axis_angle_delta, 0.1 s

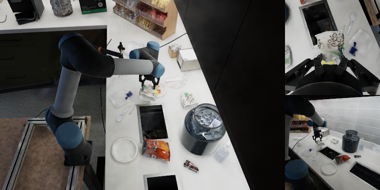R 416 408 96, -9 -28 -96, -96 29 1, 62. Camera 327 -510 1128, 4 64 -77, 100 -4 1

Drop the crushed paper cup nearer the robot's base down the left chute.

position: -1.0 -10.9 -1.3; rotation: 0.00 -0.01 1.00 26.1; gripper: 2.2
